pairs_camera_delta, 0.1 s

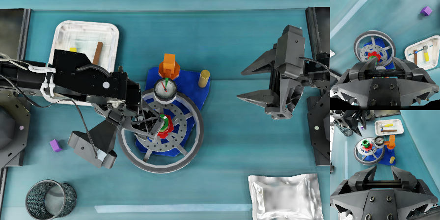R 174 -56 635, -72 3 69, 22 -94 27, 51. L -74 27 657, -1 28 96, -86 -49 13, 51. Camera 775, -1 -28 -96

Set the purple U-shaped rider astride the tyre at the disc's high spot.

R: position x=+0 y=+0 z=+0 rotation rx=+0.0 ry=-0.1 rz=-0.1 grip=+1 | L: position x=-61 y=+13 z=+11 rotation rx=+0.1 ry=-4.4 rz=-17.4 grip=+1
